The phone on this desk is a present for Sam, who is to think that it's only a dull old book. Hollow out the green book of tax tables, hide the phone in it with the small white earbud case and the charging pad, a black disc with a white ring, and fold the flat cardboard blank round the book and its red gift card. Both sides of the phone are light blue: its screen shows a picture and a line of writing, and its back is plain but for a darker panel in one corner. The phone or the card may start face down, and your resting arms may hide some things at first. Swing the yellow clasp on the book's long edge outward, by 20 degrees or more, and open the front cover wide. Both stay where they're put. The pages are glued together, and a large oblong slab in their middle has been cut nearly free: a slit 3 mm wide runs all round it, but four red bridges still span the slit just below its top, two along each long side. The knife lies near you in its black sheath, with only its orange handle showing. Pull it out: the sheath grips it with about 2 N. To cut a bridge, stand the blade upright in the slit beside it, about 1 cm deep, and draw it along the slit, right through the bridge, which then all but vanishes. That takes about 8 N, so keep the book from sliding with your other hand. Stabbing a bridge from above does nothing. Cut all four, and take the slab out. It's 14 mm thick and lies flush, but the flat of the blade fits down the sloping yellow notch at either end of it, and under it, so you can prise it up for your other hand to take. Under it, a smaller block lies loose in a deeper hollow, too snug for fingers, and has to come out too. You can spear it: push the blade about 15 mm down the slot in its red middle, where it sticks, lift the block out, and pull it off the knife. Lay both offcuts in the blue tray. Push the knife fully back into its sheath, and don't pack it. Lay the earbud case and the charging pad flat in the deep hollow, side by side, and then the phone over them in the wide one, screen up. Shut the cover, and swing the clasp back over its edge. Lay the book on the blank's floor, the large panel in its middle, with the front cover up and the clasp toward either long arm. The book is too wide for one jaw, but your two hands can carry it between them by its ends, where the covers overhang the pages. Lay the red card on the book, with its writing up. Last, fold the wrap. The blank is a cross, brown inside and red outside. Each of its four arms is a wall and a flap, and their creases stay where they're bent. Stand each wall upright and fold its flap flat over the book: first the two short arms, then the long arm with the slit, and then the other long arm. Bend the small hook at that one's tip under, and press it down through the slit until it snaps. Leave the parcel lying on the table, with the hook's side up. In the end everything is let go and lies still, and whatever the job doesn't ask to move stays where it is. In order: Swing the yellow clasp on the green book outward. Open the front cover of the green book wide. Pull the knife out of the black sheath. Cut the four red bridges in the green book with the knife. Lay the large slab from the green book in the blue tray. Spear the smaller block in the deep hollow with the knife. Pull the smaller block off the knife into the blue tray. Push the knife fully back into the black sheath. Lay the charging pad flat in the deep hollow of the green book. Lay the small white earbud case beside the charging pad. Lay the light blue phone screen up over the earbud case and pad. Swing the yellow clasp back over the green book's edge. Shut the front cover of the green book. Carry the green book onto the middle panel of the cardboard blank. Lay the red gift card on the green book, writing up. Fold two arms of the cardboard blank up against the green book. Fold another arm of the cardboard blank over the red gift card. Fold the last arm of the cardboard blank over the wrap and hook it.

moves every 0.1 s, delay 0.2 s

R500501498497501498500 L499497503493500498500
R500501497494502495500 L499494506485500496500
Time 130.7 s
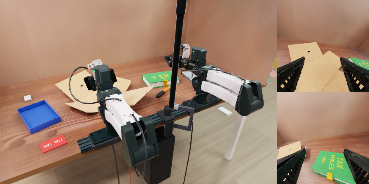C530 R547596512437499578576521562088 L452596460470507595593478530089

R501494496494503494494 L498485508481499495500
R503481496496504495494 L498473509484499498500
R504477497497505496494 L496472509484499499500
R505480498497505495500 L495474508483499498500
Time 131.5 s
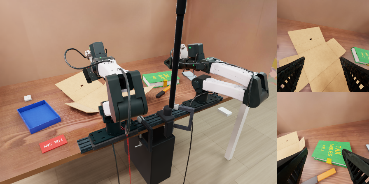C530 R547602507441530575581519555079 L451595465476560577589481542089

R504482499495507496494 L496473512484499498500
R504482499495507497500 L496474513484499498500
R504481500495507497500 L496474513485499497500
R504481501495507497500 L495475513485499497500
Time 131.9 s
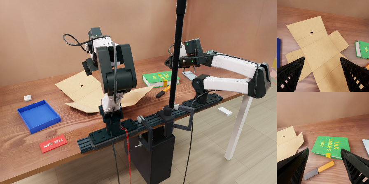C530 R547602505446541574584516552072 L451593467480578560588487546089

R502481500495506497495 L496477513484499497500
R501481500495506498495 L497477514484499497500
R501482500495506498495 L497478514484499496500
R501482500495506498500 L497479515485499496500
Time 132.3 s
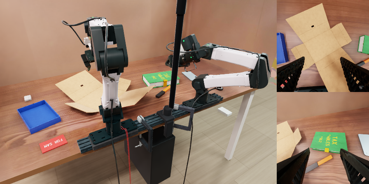C530 R548602503454553571587513547068 L450589469486592537587493549089

R500483500496505498500 L497480515485499497500
R499483500496505499500 L497481515484499497500
R498484500496505499495 L498485512491499499500
R498484501496505499495 L498490511
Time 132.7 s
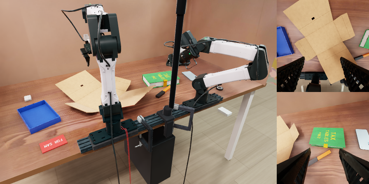C530 R549602501461563567590510543065 L449584472494599513586499551089

R497484501497505499495 L499491505
R497484501497504499500 L500491503
R497485501497504499500 L500492503
R497486502497504499500 L500493503
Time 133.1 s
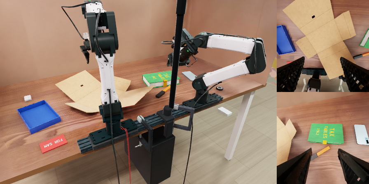C530 R550602500467571562592508539059 L449584474494599511586500551089

R496486502497503499500 L500493503
R495487501497503500500 L500493503
R494489500496503499494 L500493503
R494491499493503498494 L500493503
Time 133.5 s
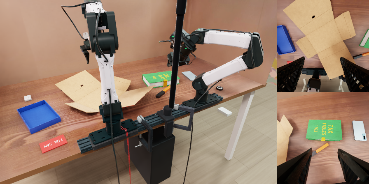C530 R550602499474577558593504536059 L449584474494599511586500551089

R493498501490503496494 L500493503
R492503502489503497500 L500493503
R492504503491502498500 L500495502
R493502505494502500500 L500498501
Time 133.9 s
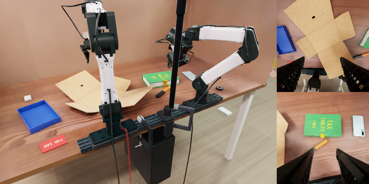C530 R550606498484587547594499533050 L449582474493599512586500551089

R492499506497501502500
R492497507498501503500
R492497508499500503500
R493499508
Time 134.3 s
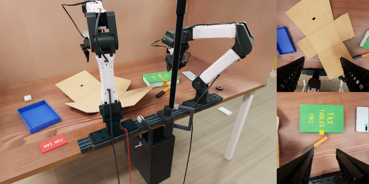C530 R549609498487590542595499532050 L448582474493599512586500551089

R494500507500499502500
R496502506499499501500
R497502504
R498501503
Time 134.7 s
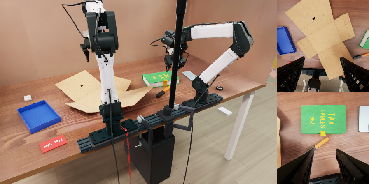C530 R548610500486590541595501531050 L449582474493599512586500551089

R498500503
R498499503
R499499503
R499499503
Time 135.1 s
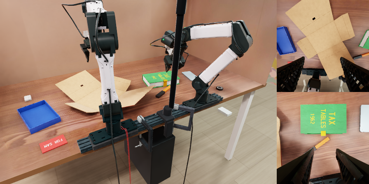C530 R548610500486591540595501531050 L449582475492599512586500551089

R499499503
R499499503
R499499503
R499499503
R499499503
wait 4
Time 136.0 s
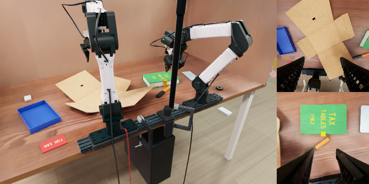C530 R548610500486591540595501532050 L449582475492599512586500551089

R497513506499500500500
R496527511498500499500
R499537509496499497500
R501540506495499496495
R499536506496498497495
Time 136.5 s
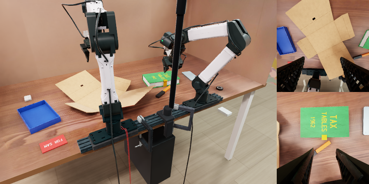C530 R546617504486590540595502531050 L449582475492599512586500551089

R500532504496498497500
R502523501497499498500
R501518500
R500516501
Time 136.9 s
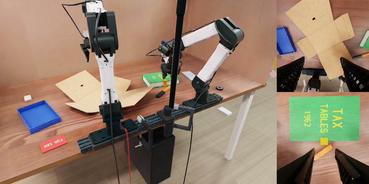C530 R545627507487592537595501531046 L449582475492599512586500551089

R501517501
R502515500
R503510499
R502506501
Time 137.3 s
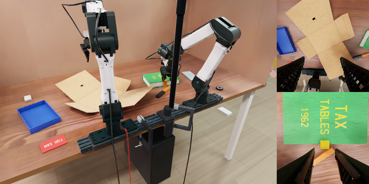C530 R544631509486592537595501531046 L449582475492599512586500551089

R500504504
R499503505
R497501507
R496498507
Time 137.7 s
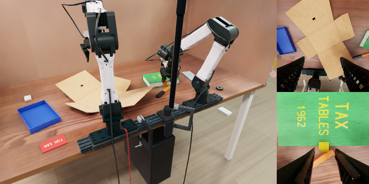C530 R545633509488592536595500531046 L449582475492599512586500551089

R495496506
R494494506
R494493506
R494493506
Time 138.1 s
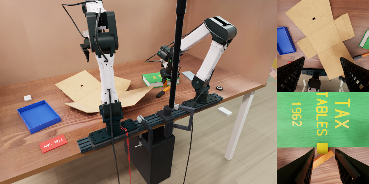C530 R545634510489593535595500531046 L449582475492599512586500551089

R494493506
R494493506
R494493506
R494493505
R495494505
R496496503
R496496503
R496496503
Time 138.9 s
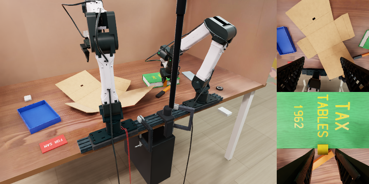C530 R545634510488593535595500532046 L449582475492599512586500551089

R497496503
R497496503
R496496503
R497496503
R497496503
R496496503
R496496503
R497496503
R497496503
R497496503
R497496503
R496496503
R496496503
R497496503501500501468
R497496503501500501468
R497496502501500501484
R499497502501500500492
R499497502501500500492
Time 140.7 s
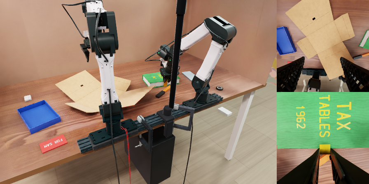C530 R544633511487593535595501532022 L449582475492599512586500551089

R499497502501500500492
R499498500509500502490
R499498498516500505490
R503500495522501507490
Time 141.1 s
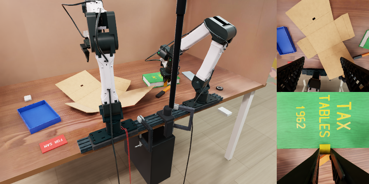C530 R544633511487592536595501532022 L449582475492599512586500551089

R506501490523501506490
R506501492515502504490
R507502493515503504490
R507503494518503505490
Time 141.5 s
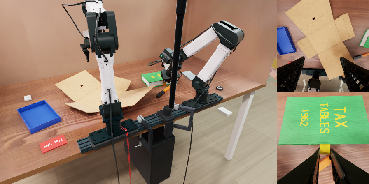C530 R544634510479580555594501534022 L449582475492599512586500551089

R508503495515503504490
R508503495516504504490
R508503496519504505490
R509503496516504504490
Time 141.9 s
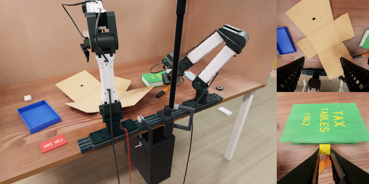C530 R543635508474569567594501535022 L449582475492599512586500551089

R511502498509505501490
R510502499504505500490
R510502500503505500490
R510503500502504500490
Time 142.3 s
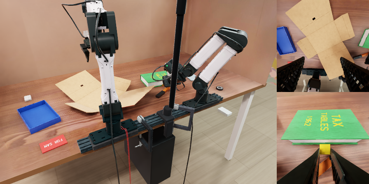C530 R543636508471560575593501536022 L449582475492599512586500551089

R510503500502504500490
R510503500502504499490
R510503499502504499490
R510503500502504500490
R510503500503504500490
R510503500502504500490
R510503500502504499490
R510502500502504499490
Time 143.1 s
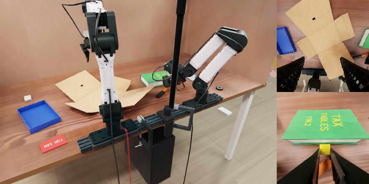C530 R543636508471560575593501536022 L449582475492599512586500551089

R510502500502504499490
R510502500502504499490
R510502500502504499490
R510502500502504499490
R510502500502504499490
R510502500502504499490
R510502500502504500490
R508502500502504500490
R506502501502503499490
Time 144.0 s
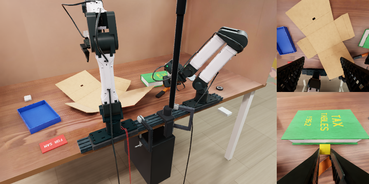C530 R544636507471559575594501535022 L449582475492599512586500551089

R504501501
R504501501
R504501501
R504500501
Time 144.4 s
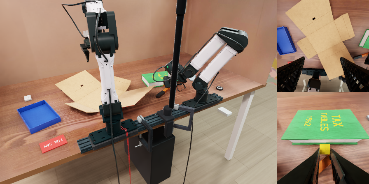C530 R544636507472559576594501534022 L449582475492599512586500551089

R501500501501501500490
R499499501501500501490
R499499501500500500522
R499499501500500500522
R498500500500499501514
R497500499
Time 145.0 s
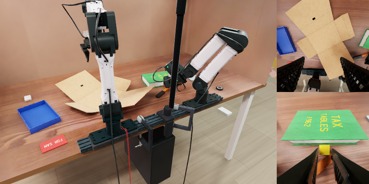C530 R545636508473558577595500532042 L449582475492599512586500551089

R497501498
R497503498
R500495490498498499507
R503486482498498499507
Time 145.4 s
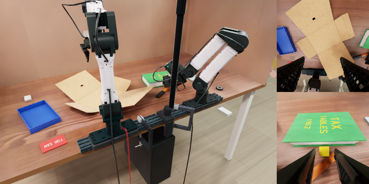C530 R544635508473557578595501532042 L449582475492599512586500551089

R500474481499499504510
R493465486500501510506
R493472494498506514505
R493480500495510518500
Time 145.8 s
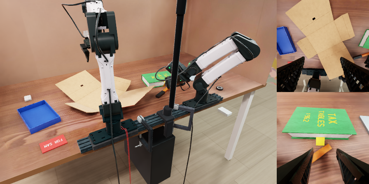C530 R549631502475560576594496534055 L449582475492599512586500551089

R495489503492513520500
R496492505491514521500
R497494506489514522505
R495494506489514522505
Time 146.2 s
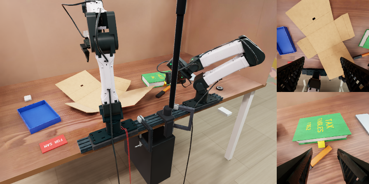C530 R549627503475558578597514521057 L449582475492599512586500551089

R493494506489513523505
R493494506489512524500
R493494506489512524500
R492493506490512524500
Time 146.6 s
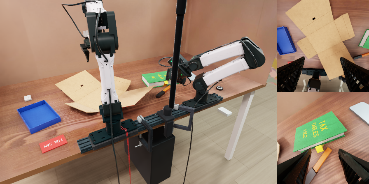C530 R550627506478559578594534501063 L449582475492599512586500551089

R492492506490512525505
R493491507491512525505
R493490507492512525505
R492489508492511525500
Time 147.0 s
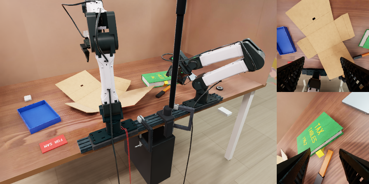C530 R552626508479560577583552482068 L449582475492599512586500551089

R493488508492512525500
R493487508493511526500
R493486508493511526500
R494486509494511526500
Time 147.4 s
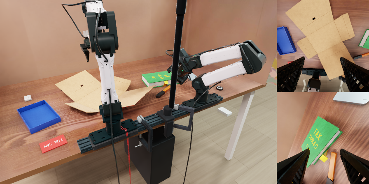C530 R553624511480560577566567465070 L449582475492599512586500551089

R494486509494511526507
R495485509495511526507
R495488509496510525506
R494490509497508525500
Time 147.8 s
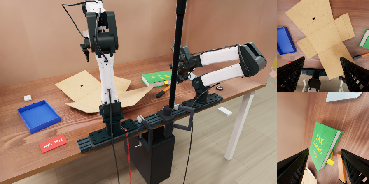C530 R555622515480559578542577453077 L449582475492599512586500551089

R493505506501504520500
R492520502503500515500
R495533495500498507500
R495530499496497502500
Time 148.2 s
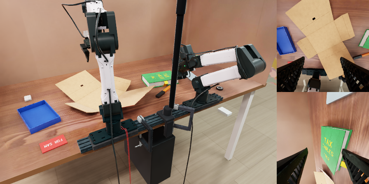C530 R554618520475547585517588456079 L449582475492599512586500551089

R493521505495496500500
R493516507495496499500
R493514504495495499500
R491509504497494499500
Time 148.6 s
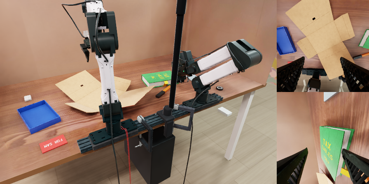C530 R553623522476546585514589456079 L449582475492599512586500551089

R491506505498494500500
R490505505498494499500
R490503506498494499500
R490501506499494499500
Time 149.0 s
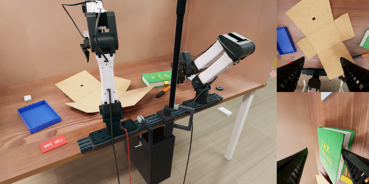C530 R553626524477549584514587453079 L449582475492599512586500551089

R490497506500494500500
R490495505500494501500
R490493504501494501500
R490493504501494501500
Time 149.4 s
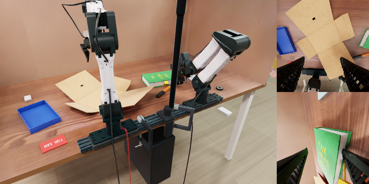C530 R553628525477550583515586452079 L449582475492599512586500551089

R490493504501494501500
R490493504501494501500
R490493504501494501500
R490493504501494501500
R490493504501495501500
R490493504501495501500
R490493504501495501500
R490493504501495501500
R490493504501495501500
R490493503501495501500
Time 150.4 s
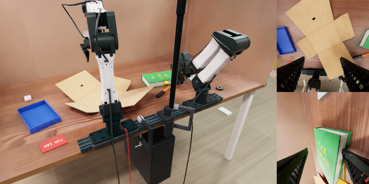C530 R553628525477551583516586452079 L449582475492599512586500551089

R492494503501496501500
R494496502501497501500
R496497501
R496498501
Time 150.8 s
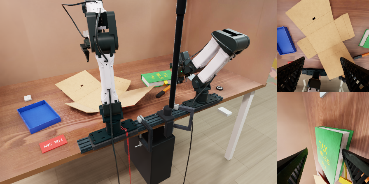C530 R552627525475550583517586453079 L449582475492599512586500551089

R496497501
R497498500
R497498500
R497498500
R497498500
R497498500
R497498500
R496491501499497501500
R495484501499497501500
R495477503500497501500
R496475503
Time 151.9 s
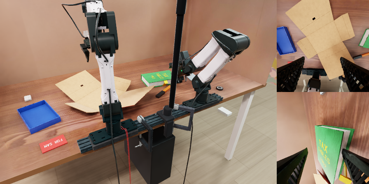C530 R550625525473552581518586451079 L449582475492599512586500551089

R496471507
R495465511
R493461518501499501500
R491458523500499500500
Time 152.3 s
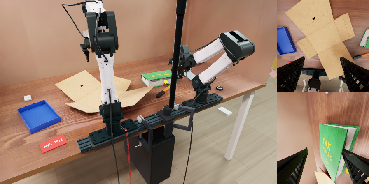C530 R549618526472554580519584450079 L449582475492599512586500551089

R493469519
R492477521495499498500
R492483524489500495500
R490479529488500495500
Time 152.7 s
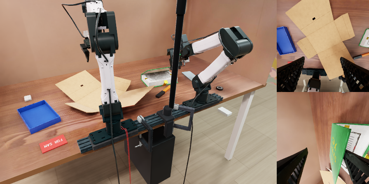C530 R546606534472558577521582446079 L449582475492599512586500551089

R488477533490500497500
R488480535490500497500
R487484537489500496500
R486490538489499496500
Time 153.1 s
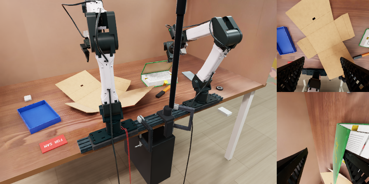C530 R542600543476568569524573436079 L449582475492599512586500551089

R486495540489499496500
R486499540489499496500
R487505539488500496500
R487511538488500496500
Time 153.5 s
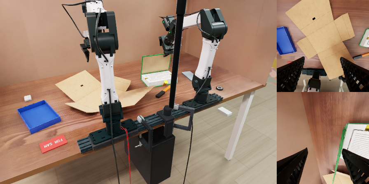C530 R537596557479578558528562427079 L449582475492599512586500551089

R488515538489500496500
R488521536489500495500
R489526534489500495500
R492526528490500496500
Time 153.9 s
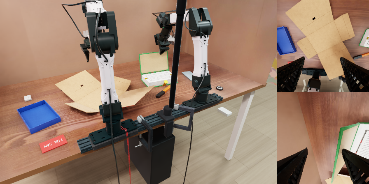C530 R532599570483586548531551419079 L449582475492599512586500551089

R493530526490500496500 L515503501501507499495
R494534525490500496500 L530506502502513498495
R495532521492500497500 L532508500502514498500
R504519497494500498500 L532505499503514497494
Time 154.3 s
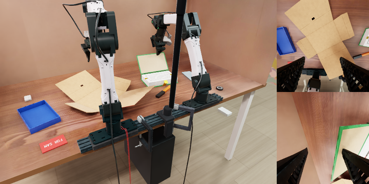C530 R528605580486591539533541415079 L452583475493599512588500547085

R512502476495500498500 L532503499504514497494
R517490462496499498500 L536504500505516497500
R514485471 L526502499504512497500
R511484468497497501495 L526503498503512497494
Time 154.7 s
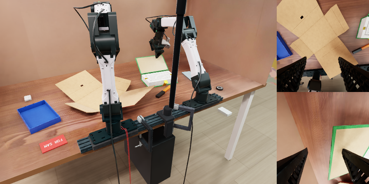C530 R529610577488594533534535413079 L463586476497599514594498533079

R510492460493494501495 L530504499504513497494
R511499452490492501500 L536505499504516497500
R510498450489490502494 L537505499504516496494
R509497448489489503494 L536504499504516496494
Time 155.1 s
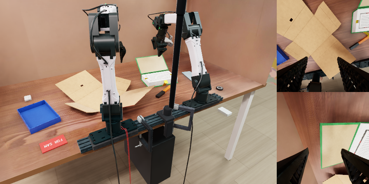C530 R531604568485594530537534413075 L472588477501599516598496519074

R508498448488488503500 L537505498504516496500
R508499447487487503494 L537505498504517496494
R508499447487487504494 L537505498503517496494
R508500447488487504500 L537505498503517496500
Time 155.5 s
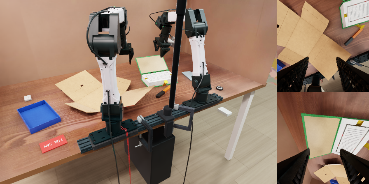C530 R533602553480596518546525415067 L484590478506598519600493502066

R507499447488487504493 L537506499503517496494
R507499446487487504493 L537508498503517496494
R506499447487487504500 L537509498502517496500
R506500447487487505494 L537511498501517496494
